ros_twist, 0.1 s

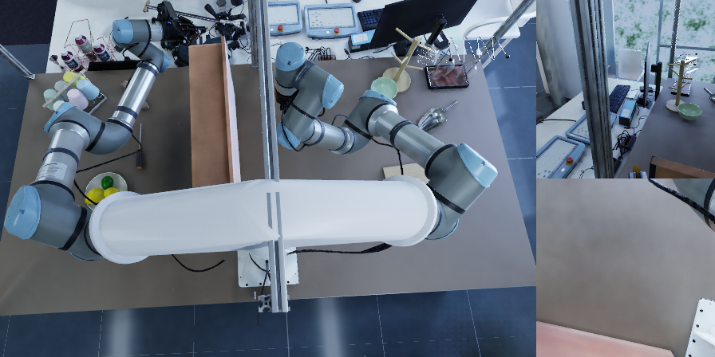R 401 -93 553, -1 -1 -100, -97 -24 1, 48. L 815 196 494, 35 -83 -44, -93 -38 -2, 6. Camera -170 -5 1633, 31 -1 -95, -6 -100 0

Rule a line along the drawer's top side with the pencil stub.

right_twist: {linear: {x: 0.000, y: 0.000, z: 0.000}, angular: {x: 0.00, y: 0.00, z: 0.00}}
right_gripper: {position: 0.048}
left_twist: {linear: {x: -0.058, y: -0.020, z: -0.019}, angular: {x: 0.35, y: 0.10, z: -0.05}}
left_gripper: {position: 0.000}
